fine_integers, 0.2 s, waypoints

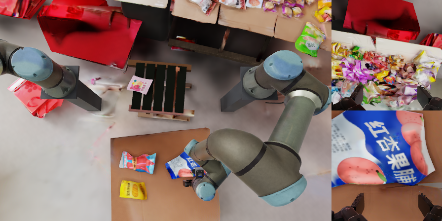R -478 -200 194, 0 0 -100, 3 -100 0, 87. L 374 510 930, 51 -2 -86, 1 100 -2, 87. Camera -304 -23 1426, 18 -1 -98, 0 -100 1
-47825,-19983,19368,31390,541,-26,8739,37368,50983,93020,126,26032,-292,8692

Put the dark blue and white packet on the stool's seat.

-48558,-19430,18410,31395,249,-29,8021,37368,50984,93022,126,26032,-292,8760
